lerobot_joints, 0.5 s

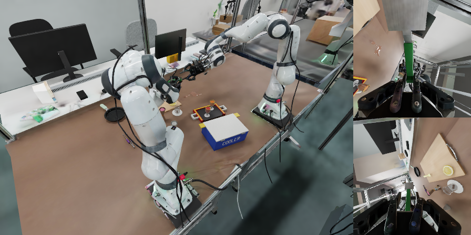R joints 37 13 -2 -123 127 137 -36, 519 -35 269, 34 90 -26, -41 -11 -91, 45. L joints 28 22 -63 -134 -133 129 57, 461 36 294, 32 -95 -2, 37 11 92, 20. Camera -352 753 964, 55 -46 -70, -64 -77 0
{"right_j1.pos": 37.0, "right_j2.pos": 13.1, "right_j3.pos": -1.7, "right_j4.pos": -123.4, "right_j5.pos": 127.0, "right_j6.pos": 137.3, "right_j7.pos": -36.2, "right_grip.pos": 53, "left_j1.pos": 27.6, "left_j2.pos": 21.9, "left_j3.pos": -62.8, "left_j4.pos": -134.4, "left_j5.pos": -132.7, "left_j6.pos": 128.8, "left_j7.pos": 57.4, "left_grip.pos": 24}

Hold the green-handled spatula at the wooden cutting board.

{"right_j1.pos": 37.0, "right_j2.pos": 13.1, "right_j3.pos": -1.7, "right_j4.pos": -123.4, "right_j5.pos": 127.0, "right_j6.pos": 137.3, "right_j7.pos": -36.2, "right_grip.pos": 53, "left_j1.pos": 22.7, "left_j2.pos": 26.7, "left_j3.pos": -60.2, "left_j4.pos": -129.9, "left_j5.pos": -133.4, "left_j6.pos": 132.3, "left_j7.pos": 59.0, "left_grip.pos": 1}
